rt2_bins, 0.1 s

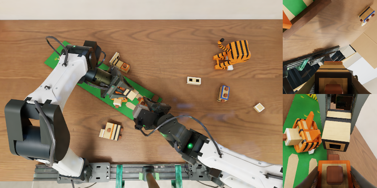R 245 20 163, 75 55 -38, 64 -46 61, 31. L 285 75 174, -21 -79 -58, 55 -58 60, 31. Camera 65 33 784, 33 -1 -95, -1 -100 0

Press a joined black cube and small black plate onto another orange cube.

0 128 129 128 128 128 128 255 127 126 128 128 128 128 255
